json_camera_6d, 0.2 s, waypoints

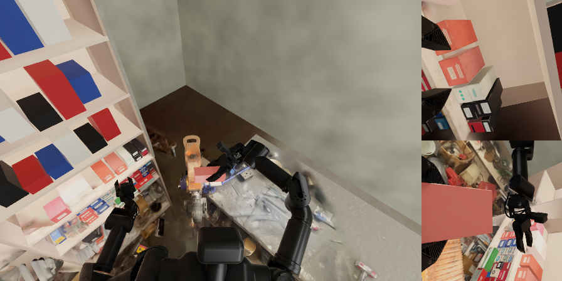R -22 196 1046, -77 58 26, -17 -58 79, 65. L -571 259 1214, -50 -48 72, 86 -20 46, 56. Camera 1206, 1 -65 -76
{"right": {"position": [-0.022, 0.196, 1.046], "rotation": [-0.612, -0.568, -0.550, -0.171, -0.584, 0.794], "gripper": 0.065}, "left": {"position": [-0.571, 0.259, 1.214], "rotation": [0.077, -0.852, -0.517, 0.862, -0.204, 0.463], "gripper": 0.056}}

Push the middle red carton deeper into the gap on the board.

{"right": {"position": [-0.033, 0.184, 1.038], "rotation": [-0.597, -0.573, -0.562, -0.177, -0.589, 0.789], "gripper": 0.025}, "left": {"position": [-0.548, 0.258, 1.201], "rotation": [0.175, -0.835, -0.521, 0.880, -0.105, 0.464], "gripper": 0.057}}
